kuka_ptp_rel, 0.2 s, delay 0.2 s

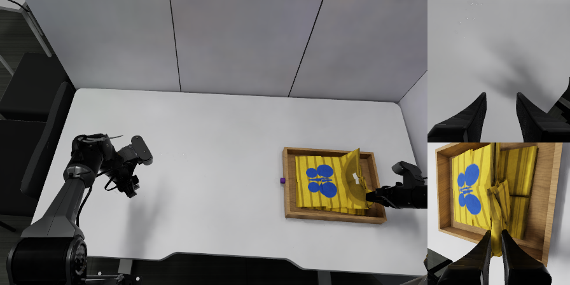R joints -35 100 -55 38 61 -58, 293 -380 96, 26 48 -84, 5 -87 -49, 12. L joints 4 83 -56 -10 62 65, 274 294 148, 9 -14 -99, -82 -57 1, 38. Camera -50 50 960, 49 3 -87, 7 -100 0

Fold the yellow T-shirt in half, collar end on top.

R: PTP_REL {A1 -1.05, A2 1.41, A3 0.24, A4 1.49, A5 -0.10, A6 -2.87}
R: GRIP(0.0)
L: GRIP(38.6)
